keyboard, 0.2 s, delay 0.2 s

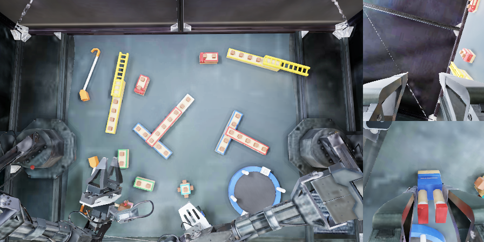R 47 818 -225, 1 100 0, -54 0 84, 30. L -206 679 -37, 26 -9 96, 26 97 2, 43. Camera 853, -1 99 11, 100 1 0

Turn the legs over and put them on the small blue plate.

R> a4 w4 i1 x30
